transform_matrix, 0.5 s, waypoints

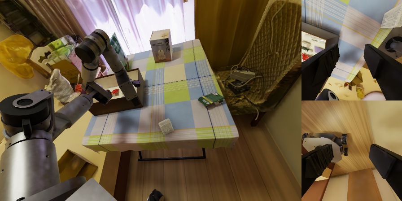R 440 -444 -1, -30 2 -95, 1 -100 -2, 72. L 528 403 168, 2 4 -100, -60 -80 -4, 49. Base. Head 35 55. Camera 291 27 595, 44 51 -74, 50 -82 -27
right matrix: 0.954 0.015 -0.300 0.440 0.021 -1.000 0.016 -0.444 -0.300 -0.021 -0.954 -0.001; gripper: 0.072
left matrix: 0.798 -0.603 0.020 0.528 -0.603 -0.797 0.041 0.403 -0.009 -0.044 -0.999 0.168; gripper: 0.049
base: 0.000 0.000 0.000
head: 0.606 0.953

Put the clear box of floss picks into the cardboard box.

right matrix: 0.954 0.014 -0.300 0.440 0.020 -1.000 0.016 -0.444 -0.300 -0.021 -0.954 -0.001
left matrix: 0.850 -0.528 0.003 0.511 -0.528 -0.850 0.008 0.262 -0.002 -0.008 -1.000 0.136
base: 0.000 0.000 -0.002
head: 0.604 0.952
